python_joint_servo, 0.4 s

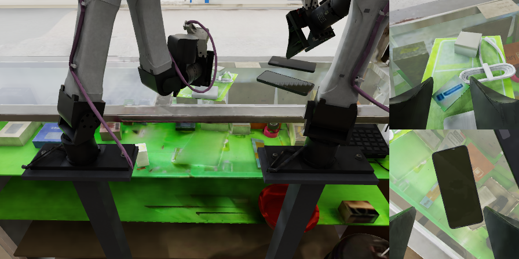R joints -19 86 61 -40 -37 -50, 335 -281 365, 52 46 -72, 64 -77 -2, 87. L joints -45 115 30 72 -26 -5, 353 -5 279, 93 -32 -20, -33 -94 0, 47. Camera -415 -5 661, 78 3 -62, 3 -100 -1
right.servo_j([-0.334, 1.503, 1.070, -0.690, -0.653, -0.866])
right.gripper.move(0.087)
left.servo_j([-0.789, 2.011, 0.532, 1.258, -0.446, -0.093])
left.gripper.move(0.047)

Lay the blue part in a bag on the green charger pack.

left.servo_j([-0.789, 2.039, 0.540, 1.264, -0.436, -0.089])
left.gripper.move(0.045)
